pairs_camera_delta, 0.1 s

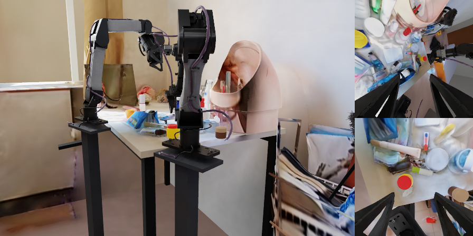R 16 -32 1082, -9 85 51, 97 -4 25, 77. L -82 -258 1359, 48 80 -37, 5 -45 -89, 56. Camera 305, 0 -98 -20

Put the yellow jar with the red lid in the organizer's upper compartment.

R: position x=-13 y=+8 z=-9 rotation rx=+0.0 ry=-1.4 rz=-0.3 grip=+1 | L: position x=+0 y=+0 z=+0 rotation rx=-0.1 ry=+0.0 rz=+0.0 grip=+1
